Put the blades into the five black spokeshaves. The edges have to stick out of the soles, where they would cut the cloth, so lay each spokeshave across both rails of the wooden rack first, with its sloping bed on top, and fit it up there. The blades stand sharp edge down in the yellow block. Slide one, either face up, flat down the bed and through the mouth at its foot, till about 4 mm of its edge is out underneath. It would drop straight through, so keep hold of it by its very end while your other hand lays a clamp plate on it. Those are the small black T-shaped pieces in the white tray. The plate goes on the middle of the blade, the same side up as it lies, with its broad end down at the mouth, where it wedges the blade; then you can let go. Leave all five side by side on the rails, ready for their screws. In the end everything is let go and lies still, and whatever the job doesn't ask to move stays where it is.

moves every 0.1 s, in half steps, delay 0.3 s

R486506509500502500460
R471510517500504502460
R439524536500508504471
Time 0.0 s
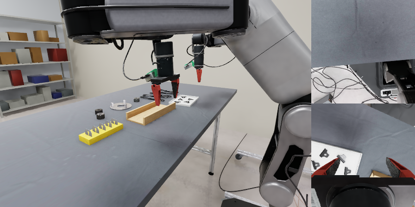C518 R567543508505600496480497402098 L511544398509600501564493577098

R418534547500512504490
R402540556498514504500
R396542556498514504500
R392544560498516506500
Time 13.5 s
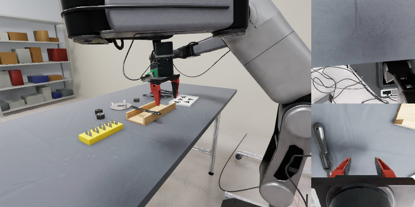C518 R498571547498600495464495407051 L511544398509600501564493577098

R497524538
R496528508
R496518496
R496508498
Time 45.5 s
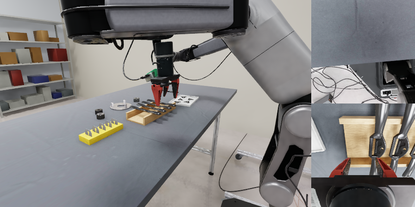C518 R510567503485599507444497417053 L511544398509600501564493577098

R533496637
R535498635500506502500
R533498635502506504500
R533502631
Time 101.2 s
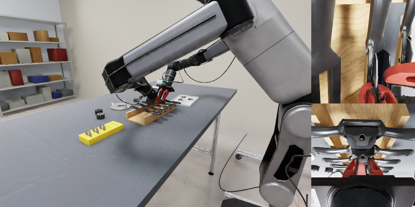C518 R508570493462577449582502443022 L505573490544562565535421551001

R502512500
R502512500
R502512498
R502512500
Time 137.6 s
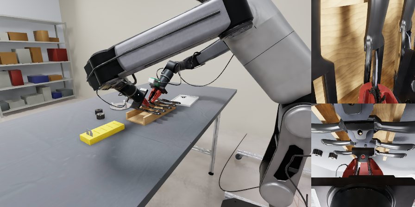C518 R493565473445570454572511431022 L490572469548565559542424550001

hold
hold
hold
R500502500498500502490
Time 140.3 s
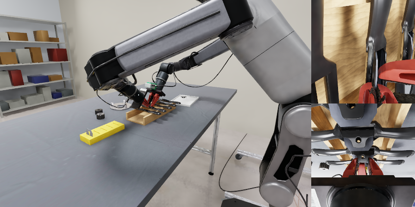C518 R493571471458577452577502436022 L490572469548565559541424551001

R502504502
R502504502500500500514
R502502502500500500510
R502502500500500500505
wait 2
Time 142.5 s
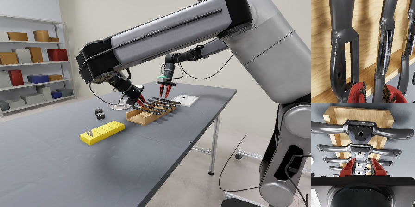C518 R514565498477590463587502450030 L483567458545572553545430556015

R575508621532486487500 L398490396465496531500
R577508621532486491500 L400492396467496531500
R578508619532482491500 L400494396467494531500
R580510619532484489500 L400494394465494529500
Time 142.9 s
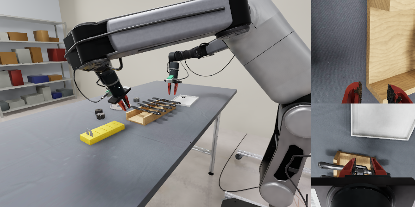C518 R529567522492598482593500463030 L464567437528590533556457570018

R580512615532484489500 L400496396465494529500
R568520594526486491500 L417506415471496523500
R557528576520490493500 L435516430479498519500
R534534545510496496500 L462526459488498510500
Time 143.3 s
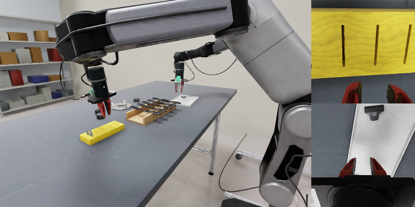C518 R543569546500600505597501477030 L445567416508599509561488579018

R519532525 L485532477494498504500
R506522510 L498526488
R502512504 L500514496
R498504502 L498506498
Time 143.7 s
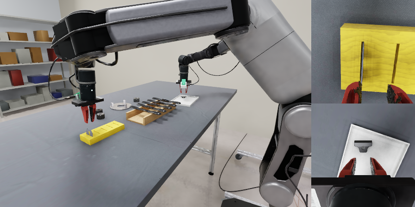C518 R552574559503598517599500484030 L434569405496600497560504580018

hold
hold
hold
R498508502 L498504500
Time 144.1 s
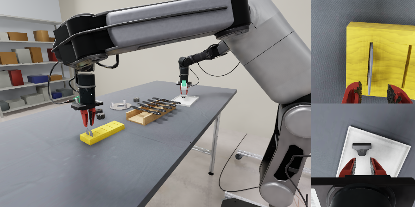C518 R553577560504598517599499483030 L433572403496600495559506580018

R500514502 L498508500
R500526502 L500512500
R500534504 L500516500
R500534504 L500518500
R502530502 L502516500
R500520502 L502512502
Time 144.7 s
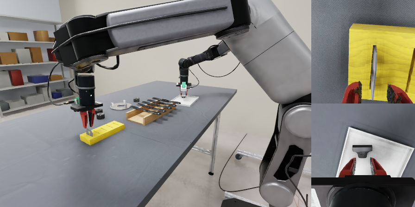C518 R553579561503598517599500483030 L433573403496600495559506580018

R500512500 L502508504
R498504500 L500504504
R498504498
hold
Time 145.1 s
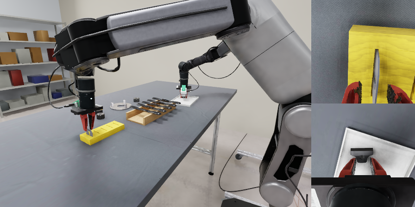C518 R553585562504598517599499483030 L433576402496600495559506580018

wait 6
R500502498500500500478 L500500500500500500481
R500502498500500500478 L500500500500500500481
R504502498500500498486 L500502500500500500494
R504502498500500498486
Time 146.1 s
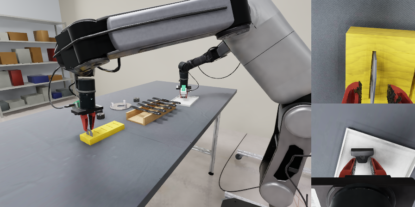C518 R553585562504598517599499483030 L433576403496600495559506580018

R506502498500500498486
R506502498
R506502498
R506502496
R506498498 L500494500
R504494498 L500486498
R504482498 L500472498
R504472498 L498458496
R500464500 L498456500
R500460506 L494462498
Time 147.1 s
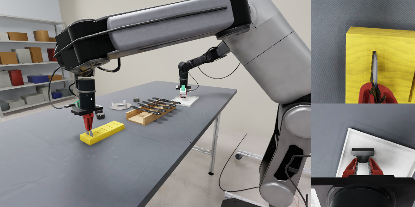C518 R552585562503598518599500484022 L433576403496600495559506580001

R500468506 L496478496
R500476504 L498486496
R500484504 L500490496
R500488502 L500490498
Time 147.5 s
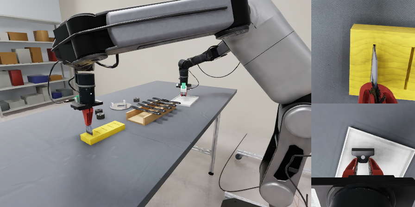C518 R553581561504598517599499484022 L433571403496600496560506580001

R502490502 L500490498
R502490502 L500492498
R502490504 L502494498
R500490504 L500494498
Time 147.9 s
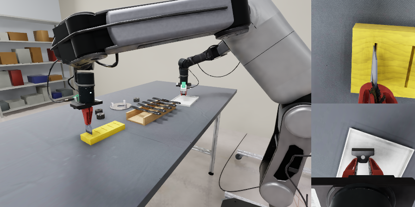C518 R552579561504598518599499484022 L433570403496600496560506580001

R500490504 L500496500
R500490502 L500496498
R500490502 L500496498
R500490502 L500496500
R500490502 L500494498
R500490502 L500494498
R502494504 L500496500
R502498502 L500496498
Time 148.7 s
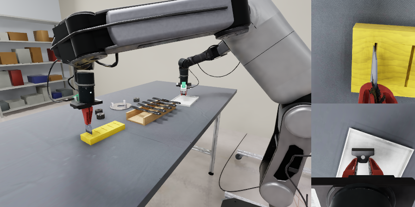C518 R553579561504598518599499484022 L433570403496600496560506580001

L500494500
L500496500
L500496498
L500494498
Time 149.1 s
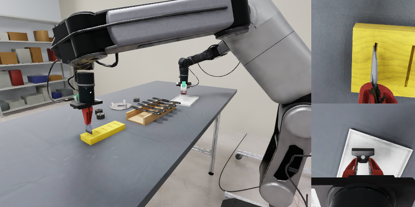C518 R553578562504598518599499484022 L433570403496600496560506580001

L500496498
L500496500
L500496498
L500494498
L500496500
L500496498
L500494500
R498488496498500500490 L500486500
R496478494 L500478498
R479464471492506506490 L506466508504500498499
R464454447484508509490 L513458516506500496499
R443454422478510511490 L527458533514502491499
R428458403474512513490 L540462551522504489499
R422460389471510515490 L554470564529504485499
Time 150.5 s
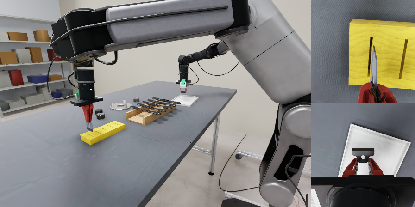C518 R552574559503599515598500482022 L434568404497600496560505580001

R422460391471510515490 L563478572533504483499
R424460393471512515490 L567482574533506483499
R424460391471512515490 L569484573531506481499
R424466389473510515490 L571490573531506479499
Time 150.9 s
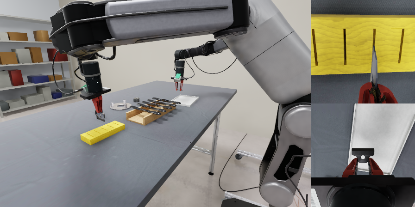C518 R539565539495600494595503470022 L444561415507599513562485577001

R424474387473510517490 L573498575531508479499
R426486383473510519490 L579504577531510479499
R426494383473512521490 L581508579531510477499
R428500381473512521490 L581510577531508475499
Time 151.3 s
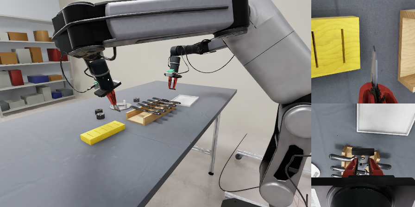C518 R524557518482595475591506458022 L456558430520591536561460568001

R431504378473510519490 L581512577529508475499
R429504379473510521490 L571520567525508479499
R429504379473510521490 L560526558521506481499
R440512390477508517490 L543532536513504485499
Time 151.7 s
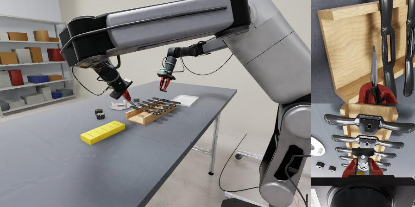C518 R510555499467587463584510447022 L469558445533578553558439554001

R446520404480506513490 L529538523508502490499
R463528433488502506490 L514532511502500494499
R476530455494500502490 L508526504
R487520476 L504514502
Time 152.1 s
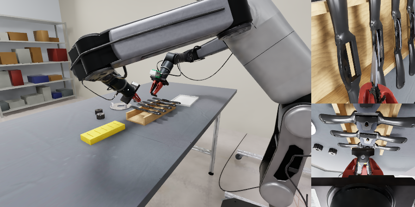C518 R496555478451573453577511438022 L479562456544564562552425540001

R494514488 L504508500
R496506494 L504502502
R496504496
R496502496
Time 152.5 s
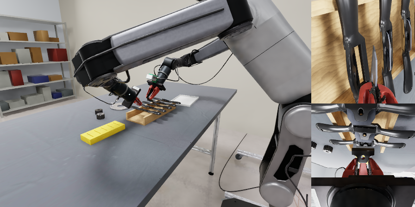C518 R491560468448569450576510436022 L481567457546563563551424540001

R496502496
R496504496
R498502498
hold
hold
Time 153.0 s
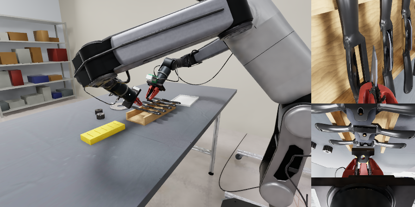C518 R491560468448569450576510436022 L481567457546563563551424540001

hold
R498502498 L500504500
R498502496 L500506500
R496502492 L498512498502500498499
R494502490502500500490 L498514498504498496499
R492502490 L502516496
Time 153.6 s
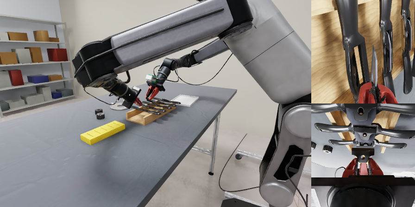C518 R490560468448569449576510436022 L481567457546563563551423540001

R490502488502502498490 L506514496
R490504488 L506508494500498498499
R490504488 L506504494498498496499
R492508492 L504506494494492492499
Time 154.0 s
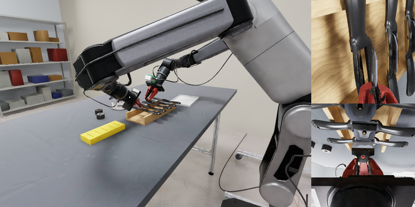C518 R489561466448569450576510436022 L481570457547561564549422539001

R492512492502500500490 L504506494489486486499
R494516490 L504508496491488486499
R496516490 L504508498492490488499
R496516492 L504508500494494492499
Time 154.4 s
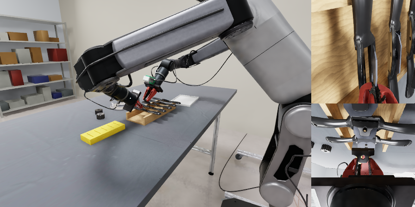C518 R487561464448570450576510435022 L482571457546560565543421543001

R496516492 L502508502
R496516492 L502506502
R496514490 L502504504
R496510492
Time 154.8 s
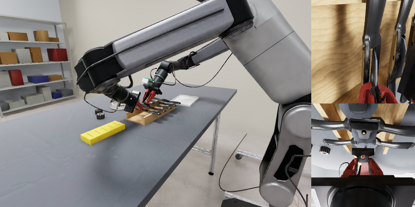C518 R486564463448570451575510435022 L482572457546560566535420548001

R498508494
R500506498
hold
hold
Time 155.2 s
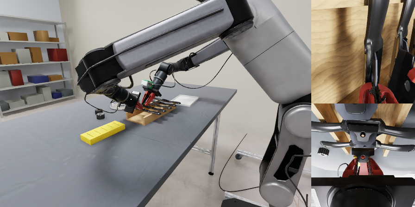C518 R485566462448570451575510435022 L482572458546560566535420549001

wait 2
R498502498
R498506498
R498510494498500502490
R500514492496502504490
R504514492
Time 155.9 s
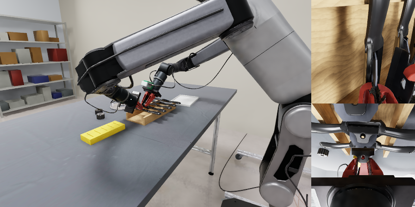C518 R485567462448570451575510435022 L482572458546560565535420549001

R506510494
R504504496496498496490
R506506494494494492490
R504508496494492488490
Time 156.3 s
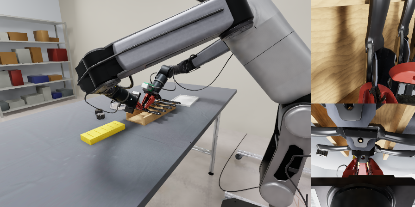C518 R485569460446568451575511435022 L482573458546560565535420549001

R504510498493492484490
R502510500499494486490
R502510502504498488490
R502510500510498488490
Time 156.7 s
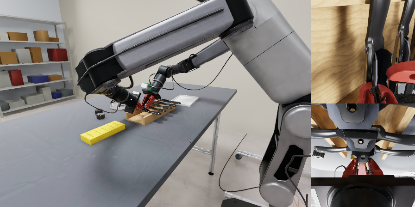C518 R485570460451569447578507437022 L482573458546560565535420549001

R502510500514500487490
R502508500514500489490
R502508500512500490490
R502506500506500494490
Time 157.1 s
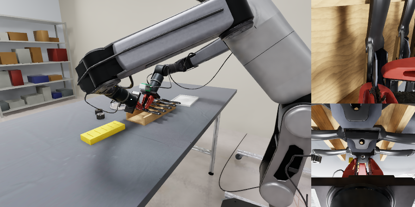C518 R485571460458574447580502440022 L482573458546560565535420549001

R502506502
R502506502
R502506502
R502506502
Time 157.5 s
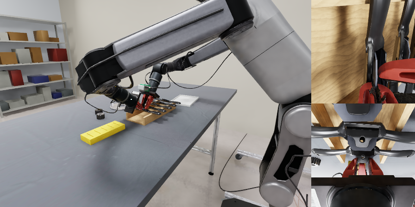C518 R485571460462578451580502441022 L482573458546560565535420549001

R502506502
R502506502
R502504502
R504506504
R506508504
R506508504
R506508502
R504506502500502498514
R502504500500502498509
R500500500500500498505
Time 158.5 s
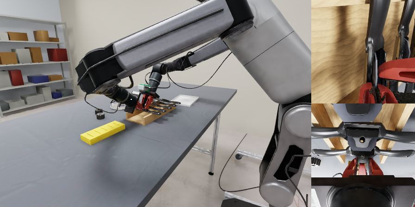C518 R485571460462578451580502440022 L482573458546560565535420549001

R496492502
R496492504
R496492504
R496492502
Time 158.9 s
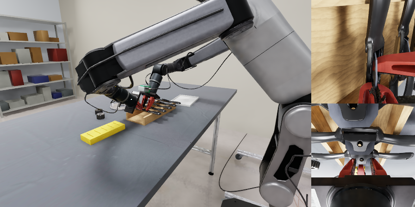C518 R486573460463579451580500440031 L482573458546560565535420549001

R496492502
R496492502
R498494502
R498496502
R498496500
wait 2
R500492502 L500500500500498500514
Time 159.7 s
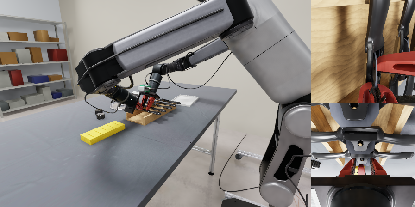C518 R485572460463579451580500440031 L482573458546560565535420549001

R502488506 L500500500500498500508
R511474516
R521462523
R532452545 L502500500
R540452563 L502498498
R553460586 L498494494
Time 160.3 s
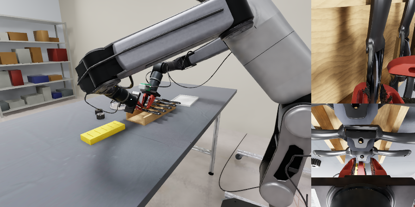C518 R486570461463579451580500440031 L482573458546560565535420549008

R564470598 L494492490
R570476605 L485482483
R570478609 L483474479
R570476609 L475460467
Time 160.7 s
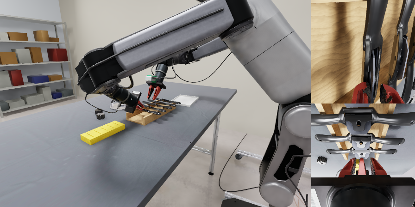C518 R496561474464579451581500441031 L482572457546560565535420549008

R570476609 L470454459
R570476607 L464450447
R572476607 L462448439
R568476602 L464454441
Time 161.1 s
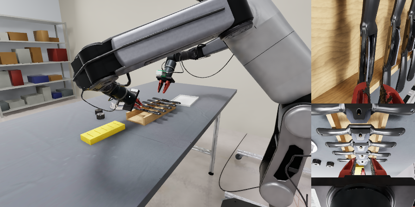C518 R508557491464579451581500441031 L481568454547560565534420549008

R564478598 L466460447
R547484574 L477470461
R532490555502506500500 L483478473
R515494525 L491488486
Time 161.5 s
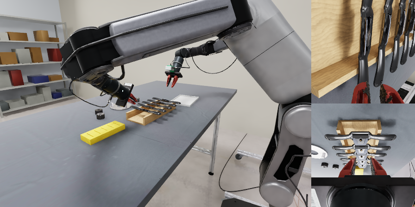C518 R522553511464579450581500442031 L476560444547560565534420549008

R504498510 L496492494
L498494498
L498494498
L498496498
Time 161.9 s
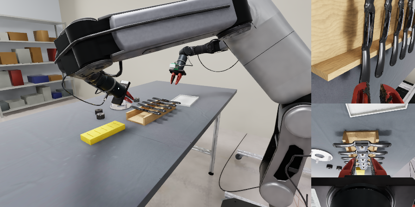C518 R529550521463579451580501440031 L473556438546560565534420550008

L498496498
L498496498
L498496498
L498496498
L498496498
L498496500
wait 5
